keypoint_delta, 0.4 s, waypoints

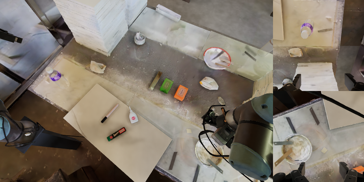R 319 634 103, 0 100 0, -64 0 77, 72. L -545 494 485, 23 88 42, -88 0 47, 87. Camera 907, 0 91 41, 100 0 0

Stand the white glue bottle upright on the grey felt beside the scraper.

R500501502500500501499500500 L619536525520535441523488461
